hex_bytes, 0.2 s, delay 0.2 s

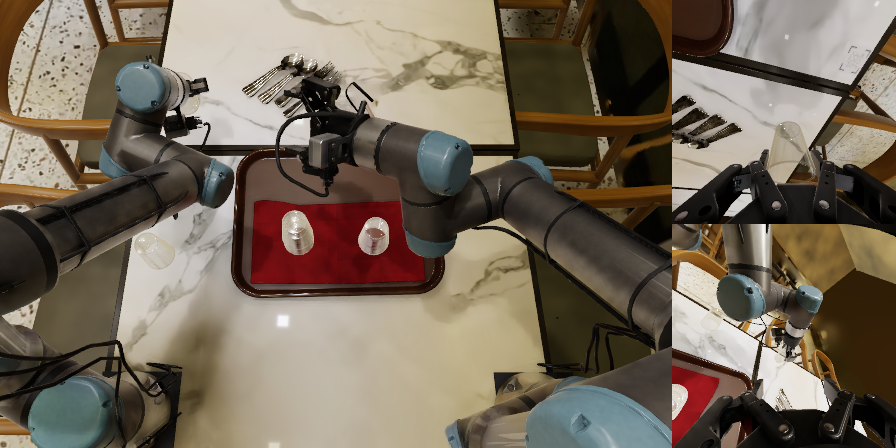R -79 679 435, -73 46 51, 2 -73 68, 88. L -334 856 619, -13 82 56, -97 0 -23, 64. Camera 978, 0 94 35, 100 0 0

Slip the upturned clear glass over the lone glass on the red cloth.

7FA7FE8018027F07FA000800800800800800800B9A
